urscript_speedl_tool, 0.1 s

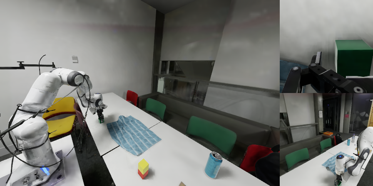R -457 677 965, 0 100 -2, -67 1 74, 88. Camera 708, 1 31 95, 100 -3 0

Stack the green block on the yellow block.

speedl(in_tool([-0.003, -0.003, 0.003, 0.00, 0.00, 0.00]), a=5)
rq_move(0)
